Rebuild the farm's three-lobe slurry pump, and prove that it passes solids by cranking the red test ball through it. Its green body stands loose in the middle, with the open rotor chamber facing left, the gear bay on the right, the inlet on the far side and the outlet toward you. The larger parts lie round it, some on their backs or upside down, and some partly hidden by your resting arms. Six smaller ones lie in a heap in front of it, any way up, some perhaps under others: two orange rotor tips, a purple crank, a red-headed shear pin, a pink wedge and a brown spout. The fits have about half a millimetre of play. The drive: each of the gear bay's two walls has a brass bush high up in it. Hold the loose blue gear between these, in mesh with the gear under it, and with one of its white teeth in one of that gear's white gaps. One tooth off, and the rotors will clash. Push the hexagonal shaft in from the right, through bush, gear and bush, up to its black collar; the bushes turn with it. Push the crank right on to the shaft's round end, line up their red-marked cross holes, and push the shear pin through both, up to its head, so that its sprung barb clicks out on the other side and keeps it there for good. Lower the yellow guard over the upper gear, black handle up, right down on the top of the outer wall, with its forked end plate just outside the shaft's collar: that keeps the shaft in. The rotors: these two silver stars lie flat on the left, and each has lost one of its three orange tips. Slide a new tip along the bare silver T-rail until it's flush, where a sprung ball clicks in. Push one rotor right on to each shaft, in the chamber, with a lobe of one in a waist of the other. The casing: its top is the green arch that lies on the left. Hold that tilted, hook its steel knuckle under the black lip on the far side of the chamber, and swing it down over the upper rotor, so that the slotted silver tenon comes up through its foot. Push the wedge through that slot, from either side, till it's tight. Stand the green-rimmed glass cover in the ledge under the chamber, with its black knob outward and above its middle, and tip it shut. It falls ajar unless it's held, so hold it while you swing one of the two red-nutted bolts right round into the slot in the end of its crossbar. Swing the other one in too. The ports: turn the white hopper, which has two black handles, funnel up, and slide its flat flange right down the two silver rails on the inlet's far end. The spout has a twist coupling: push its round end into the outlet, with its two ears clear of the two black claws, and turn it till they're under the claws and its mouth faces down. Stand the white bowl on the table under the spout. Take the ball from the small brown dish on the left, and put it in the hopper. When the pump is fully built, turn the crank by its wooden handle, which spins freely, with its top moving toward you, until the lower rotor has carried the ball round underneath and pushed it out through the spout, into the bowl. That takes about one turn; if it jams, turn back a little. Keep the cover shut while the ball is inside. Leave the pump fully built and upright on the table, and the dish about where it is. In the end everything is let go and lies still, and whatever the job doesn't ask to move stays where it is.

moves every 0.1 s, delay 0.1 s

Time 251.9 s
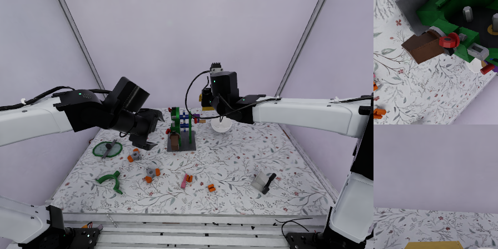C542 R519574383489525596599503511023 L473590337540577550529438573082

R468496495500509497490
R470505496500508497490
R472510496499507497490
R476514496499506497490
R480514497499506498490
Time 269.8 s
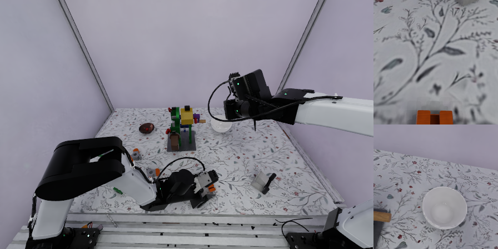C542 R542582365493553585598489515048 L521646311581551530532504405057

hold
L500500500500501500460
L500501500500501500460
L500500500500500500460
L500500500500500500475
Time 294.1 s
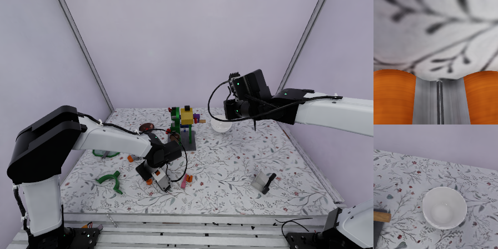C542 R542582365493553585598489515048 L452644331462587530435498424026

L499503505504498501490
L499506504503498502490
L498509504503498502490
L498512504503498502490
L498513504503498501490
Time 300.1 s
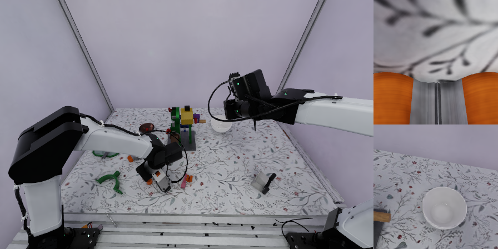C542 R542582365493553585598489515048 L452644331460586532434498425026

L499504501500499500524
L499492501500500501500
L499490501
L499490501
L499490502
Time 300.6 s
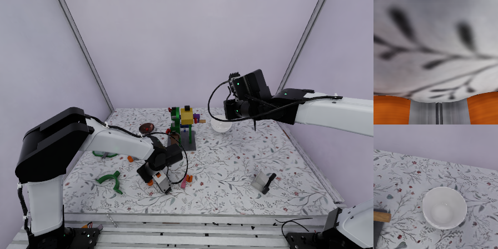C542 R542582365493553585598489515048 L452647331461587531434497425050

L499490502
L499490502
L499490502
L500491502
L500492503
L501493503
L501494503
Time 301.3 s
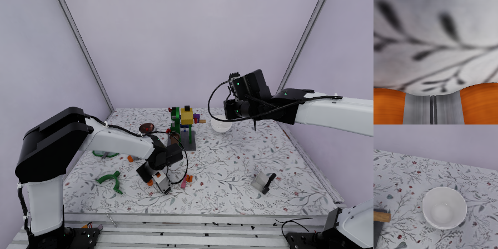C542 R542582365493553585598489515048 L452646330460587530434495425050

L501495503
L502495503
L501497503
L500499502
hold
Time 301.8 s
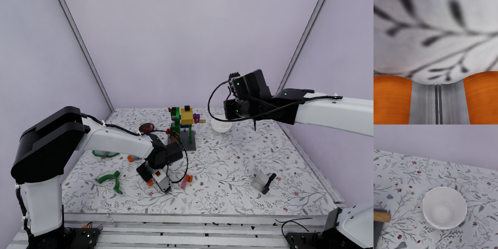C542 R542582365493553585598489515048 L452645330461587530434497425050

hold
L503487498501500500507
L507474494501500500507
L511461491501499499500
L513455489500497499500
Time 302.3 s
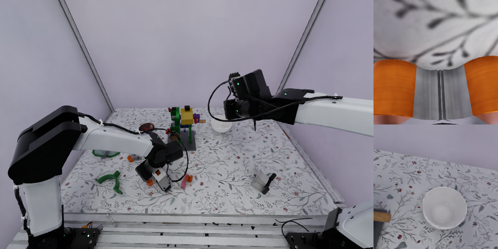C542 R542582365493553585598489515048 L453641331461587531435498424056

L509469489498489498500
L504486490496481498500
L500501489494475497500
L500511488492472496500
L501517489491470496500
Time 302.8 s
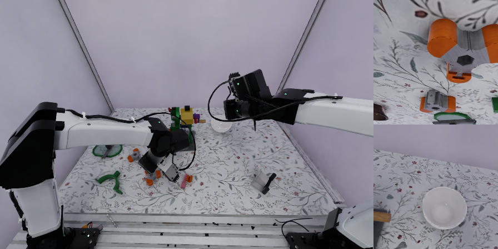C542 R542582365493553585598489515048 L460627330464589529448507415056

L501519491491469495500
L504517491492469495500
L505516490492469494500
L506516490492469494500
L506517490491469494500
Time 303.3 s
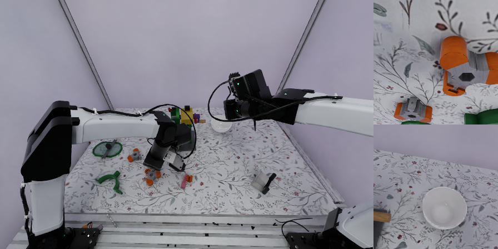C542 R542582365493553585598489515048 L462628331465593514480508402056

L506517491491469494500
L507517491491469493500
L508516491491468493500
L509516491492468493500
L508516491492476495500
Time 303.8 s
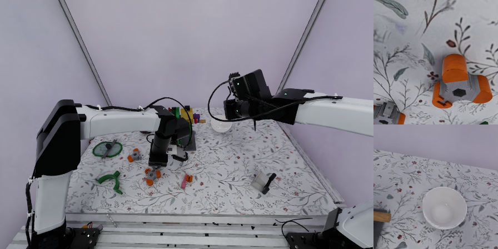C542 R542582365493553585598489515048 L464629331471596503511506401056

L505516491492485498500
L503515491493491499500
L502515492493495500500
L501514493494496500500
L501514493494497501500
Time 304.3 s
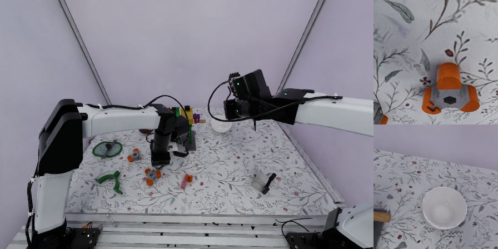C542 R542582365493553585598489515048 L466630330475597497526504403056

L500513495495497501500
L500510496496498501500
L500504498
hold
hold
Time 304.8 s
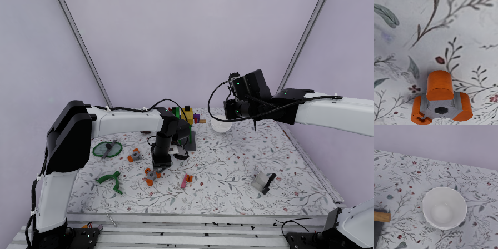C542 R542582365493553585598489515048 L466633329474596491529499404056

hold
hold
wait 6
L486504500501501500460
L473509499501501500460
L464513498501501500460
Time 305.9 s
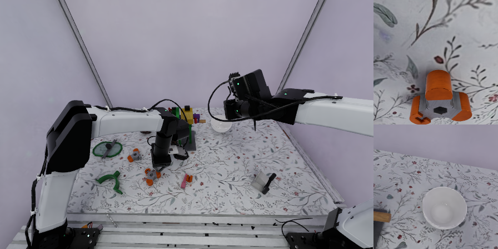C542 R542582365493553585598489515048 L463635327473596489529498404018

L471507501502501497482
L482503510504502495492
L489502514505503495500
L489504515504504496500
L491504511504504498500
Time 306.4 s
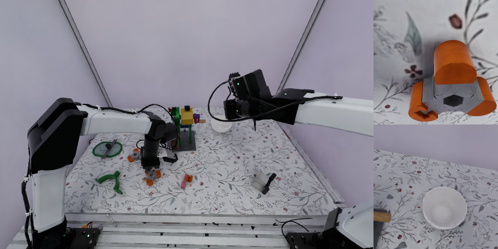C542 R542582365493553585598489515048 L453639328474596487532496405000

L494505508503504498500
L498505505504504499500
L499506504503504499500
L498508503503503499500
L498509503503503500500
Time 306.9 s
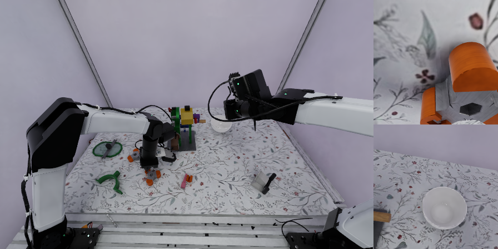C542 R542582365493553585598489515048 L452641330475596489531497405000

L497512502502503500500
L498510503502503500500
L498509503502503500500
L498508503502502500500
L498508503502502500500
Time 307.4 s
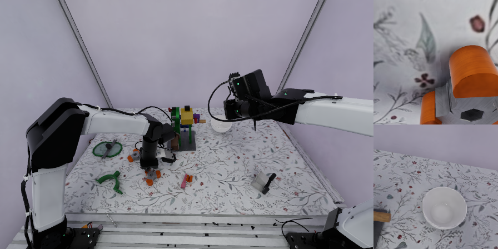C542 R542582365493553585598489515048 L452642330475596489530497405000

L497508502
L497508502
L498506503
L498505502
L498505502
L498505502
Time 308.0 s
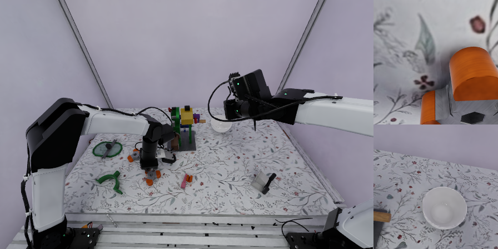C542 R542582365493553585598489515048 L452642329475596490529497404000

L498505502
L498505502
L498505502
L498505502
L498505502
L498505502
L498495502501501501540
L498485502501501501540
L511475497501500501540
L524465493501499500519
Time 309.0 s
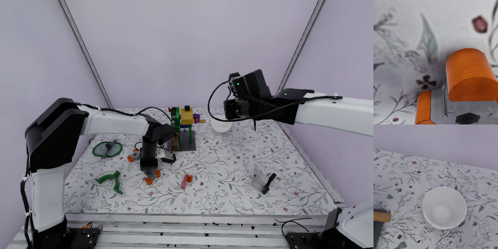C542 R542582365493553585598489515048 L452642330475596490529498404043

L531467493501498500513
L529476490500497500505
L518489488497495503500
L510497488495495504500
L508499490495495503500
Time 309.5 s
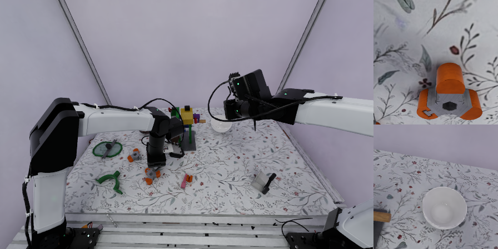C542 R542582365493553585598489515048 L462634331477597495528502404056

L510496491496495502500
L511494492497496501500
L514494492497496501500
L512496490497497501500
L509497490496497501500
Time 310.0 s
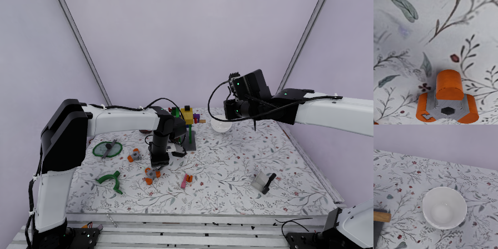C542 R542582365493553585598489515048 L464634331476597494532502405056

L506497490496497501500
L505497490496498501500
L505497491497498500500
L504497491497498500500
L504497491497498500500
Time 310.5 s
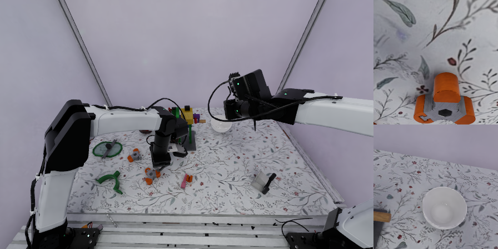C542 R542582365493553585598489515048 L465634331475597493533501406056

L504497492497498500500
L503498494
L501499497
hold
hold
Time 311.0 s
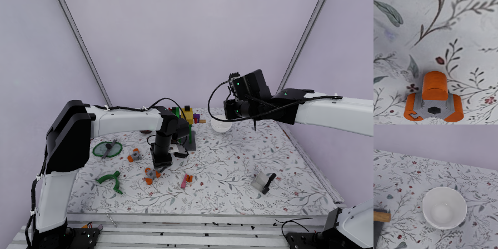C542 R542582365493553585598489515048 L466633328476596490534499406056

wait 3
L497511501501503500500
L495519501501505500500
L493525501501506500500
L492526501501506500500
L495522503501506499500
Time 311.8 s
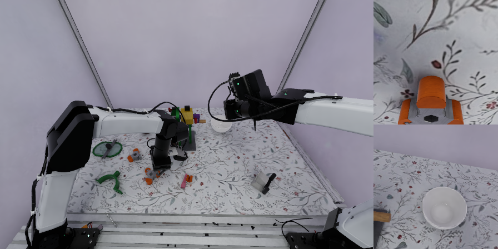C542 R542582365493553585598489515048 L465637327475596489533498406056

L496519503502505499500
L497516504501504499500
L495515503501503500500
L495515503501503500500
L493515502
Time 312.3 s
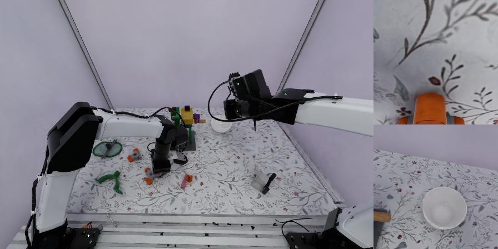C542 R542582365493553585598489515048 L465642327476597490531498405056

L493516502
L493514502
L493511503
L494508503
L494507503
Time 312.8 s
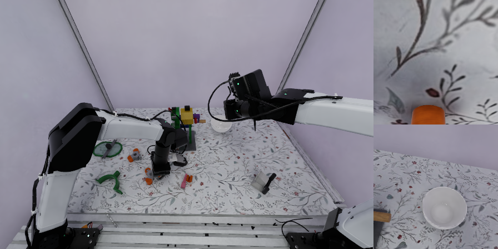C542 R542582365493553585598489515048 L464645327476597490530498405056

L494506503
L493506503
L494505503
L495503502
L498501502
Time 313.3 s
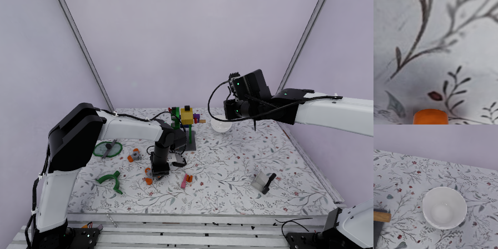C542 R542582365493553585598489515048 L463646327476597490529498404056

hold
hold
hold
hold
hold
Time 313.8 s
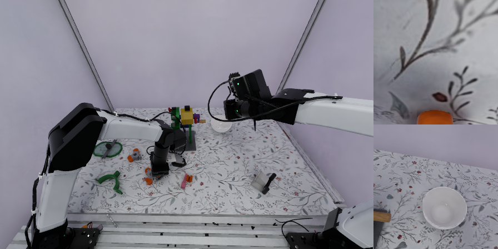C542 R542582365493553585598489515048 L463646328475597491528499404056

L500500499500500500460
L500500499500500500460
L500500499500500500460
L500499499500500500475
L500499499500500500475
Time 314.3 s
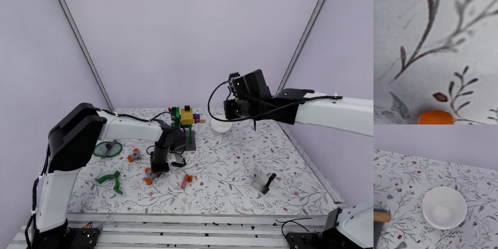C542 R542582365493553585598489515048 L463646328475597491528499404026

L500500499500500500475
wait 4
L499485499
L499470499
L484458490499499498490
L472448483499499494490
L464446478499498491490
L461452477498498490490
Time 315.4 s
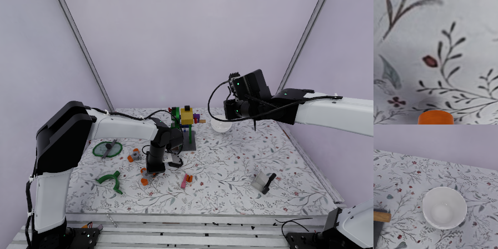C542 R542582365493553585598489515048 L457640324475596491528498404026

L464464478498498490490
L476479482497500493490
L477481481497500493490
L478479482498501491490
L471476478498500490490
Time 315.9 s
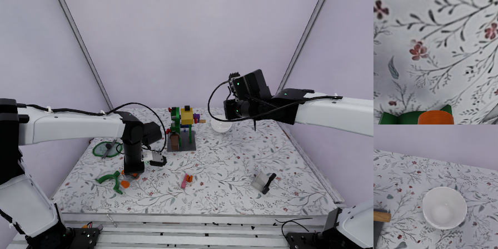C542 R542582365493553585598489515048 L444630317482598489530495405026

L479477485499500490490
L479476486499500489490
L477477485498501489490
L469476480497501488490
L478477484498502490490
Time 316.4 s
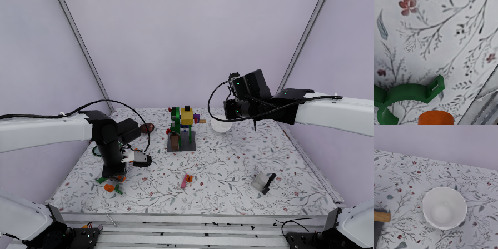C542 R542582365493553585598489515048 L431623311493599489532492406026

L483469497498503485490
L485463509497504479490
L492457528498503474490
L504449543503505470490
L521456545507509470490
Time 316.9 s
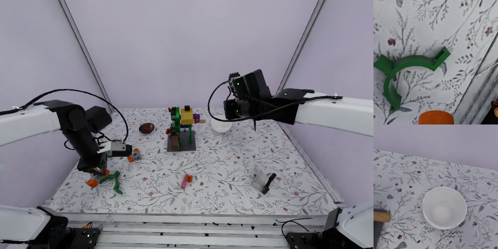C542 R542582365493553585598489515048 L421611317512599490534487407026

L528468542507509471490
L527478532506508475490
L531481536510506476490
L535482542513505475490
L534483542514503477490
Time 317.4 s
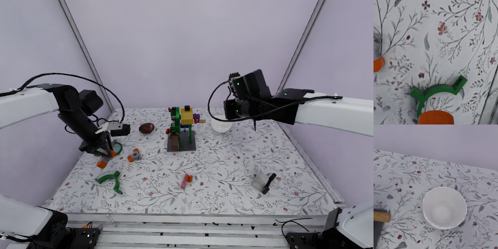C542 R542582365493553585598489515048 L427607329533594493525484404026

L537486545515503476490
L539487548517503476490
L539488546517503476490
L542490547518504476490
L544491546517505475490
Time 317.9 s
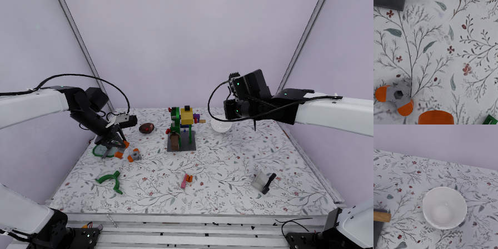C542 R542582365493553585598489515048 L435608341548588503521492403026

L542492542515505476490
L544492542515506476490
L545490543515507475490
L543487541515507476490
L544487542515508475490
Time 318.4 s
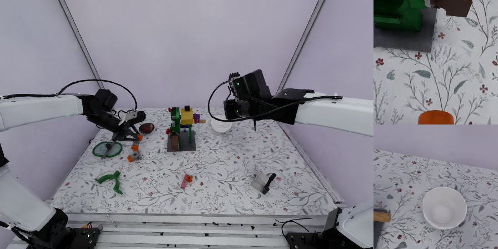C542 R542582365493553585598489515048 L447614355564576511516502401026

L544484543516509474490
L543481541516509475490
L544479542517511475490
L543473542518511475490
L541468541519511475490
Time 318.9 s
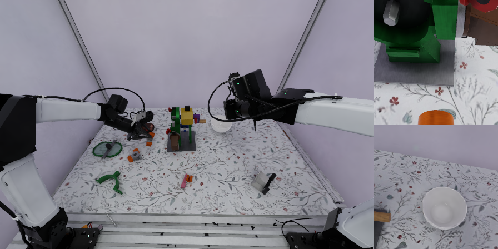C542 R542582365493553585598489515048 L457621366576564513510508401026

L535466533517510478490
L532465525514509481490
L531464520512508484490
L530465517511508485490
L528467514510507486490
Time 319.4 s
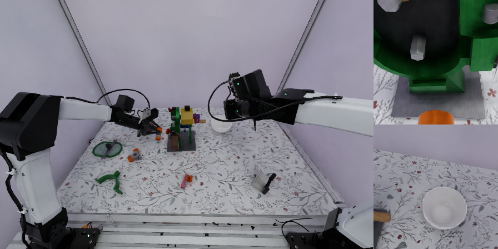C542 R542582365493553585598489515048 L464621373583554515507515401026

L523470512509506487490
L521470510508506489490
L521470509507506489490
L522470509507505490490
L523470508507505490490
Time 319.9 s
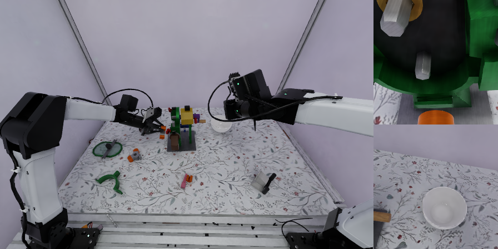C542 R542582365493553585598489515048 L468620375584552514506517402026

L519471508507505490490
L516471509507505491490
L513471510507504491490
L512471509507504491490
L511472508507504491490
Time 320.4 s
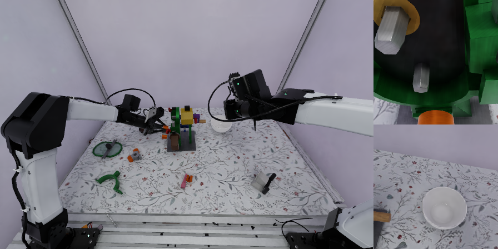C542 R542582365493553585598489515048 L471620374585551514505517402026

L511472508507504491490
L510474507506504492490
L508480504505504493490
L505489500502503496490
L502498497
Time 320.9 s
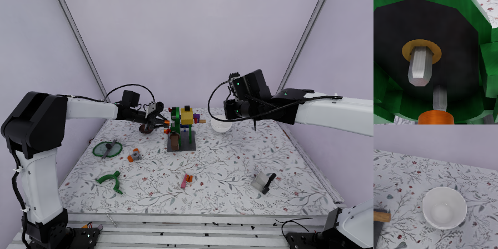C542 R542582365493553585598489515048 L473613377589544515505523403026

L501501498
L500502499
L500503499
L499503499
L499503500
L499503500
L499503500
L499503500
L499502500
L499502500
hold
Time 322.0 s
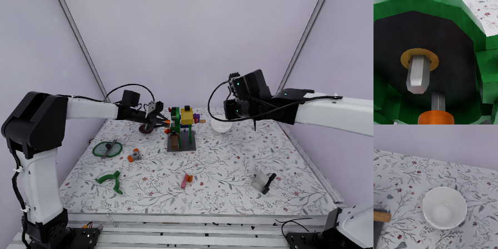C542 R542582365493553585598489515048 L473613377590543513503523403026

hold
hold
hold
L503501501
L507501501
L510501501
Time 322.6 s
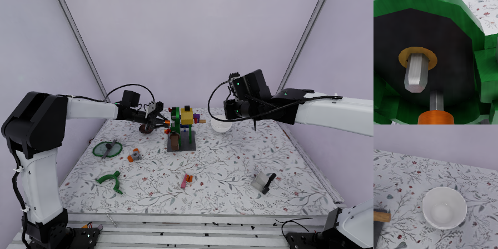C542 R542582365493553585598489515048 L474613376589543513503522403026

L512500502
L511497504
L509495506502498500490
L506493507503498500490
L504493507503498500490
